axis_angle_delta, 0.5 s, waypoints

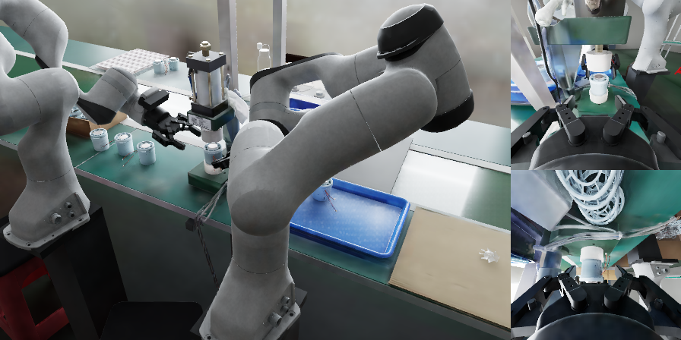R 331 -8 90, -2 84 -55, -100 -3 -1, 80. L 349 120 104, 2 -94 -34, -100 -2 -2, 80. Camera -515 -587 744, 72 40 -57, 48 -88 -1

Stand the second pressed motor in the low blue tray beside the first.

right position: 0.7 3.7 -0.1; rotation: 0.21 0.37 -0.90 2.3; gripper: 8.0
left position: -1.0 3.6 2.2; rotation: 0.84 0.49 -0.23 2.5; gripper: 8.0
